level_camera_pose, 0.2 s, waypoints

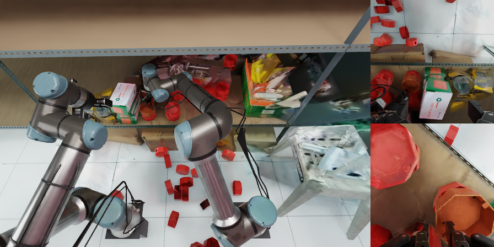R -236 951 830, -13 98 17, -79 0 -62, 28. L -386 644 539, -1 88 48, -100 -1 -1, 87. Camera 1424, -2 82 57, 100 3 0
R441738458487598517421500438028 L404661385499588548400499499087

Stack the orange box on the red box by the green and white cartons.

R441737458487598518421500438027
